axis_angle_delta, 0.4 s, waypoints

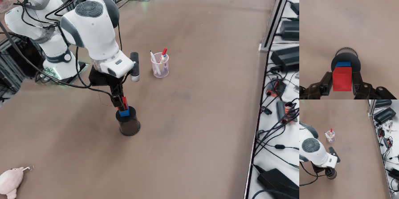R 511 -205 160, 1 -1 -100, 49 -87 1, 35. Camera 878 -596 738, -35 57 -74, 91 41 -12

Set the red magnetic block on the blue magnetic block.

position: 0.0 -0.1 0.0; rotation: 0.58 0.67 0.47 1.0; gripper: 0.0
